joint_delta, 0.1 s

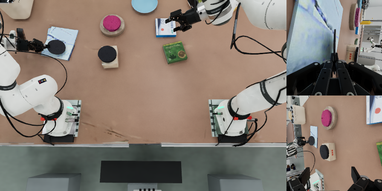R joints 23 -3 7 -137 77 137 -27, 434 -136 273, 3 79 -62, -3 -62 -79, 88. L joints 33 42 11 -113 -58 93 71, 447 664 55, 19 -90 -39, 8 -38 92, 5. Camera -230 13 1121, 29 0 -96, 0 -100 0

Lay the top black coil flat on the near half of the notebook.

L509521501526523474510495
